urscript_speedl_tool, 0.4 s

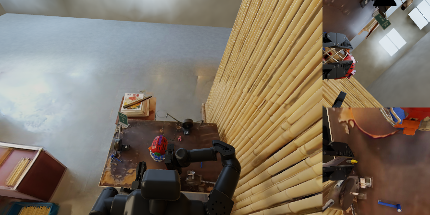R 144 1175 387, 27 96 -8, 96 -27 -4, 20. L -112 1097 423, 11 -12 99, 66 -73 -17, 31. Camera 1261, 2 75 66, 100 -2 0

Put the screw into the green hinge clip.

speedl(in_tool([-0.001, -0.003, 0.065, -0.13, -0.02, 0.03]), a=5) # right
rq_move(208) # right
speedl(in_tool([0.000, 0.000, 0.000, 0.00, 0.00, 0.00]), a=5) # left
rq_move(183) # left
